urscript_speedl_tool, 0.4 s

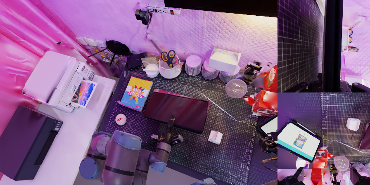R 319 791 77, 17 88 44, -93 0 37, 88. L -75 1137 278, 31 24 92, 8 -97 23, 25. Camera 1210, -23 90 37, 97 25 0

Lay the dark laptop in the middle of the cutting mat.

speedl(in_tool([0.000, 0.000, 0.000, 0.00, 0.00, 0.00]), a=5) # right
rq_move(0) # right
speedl(in_tool([0.000, -0.024, -0.007, 0.14, 0.00, 0.00]), a=5) # left
rq_move(140) # left
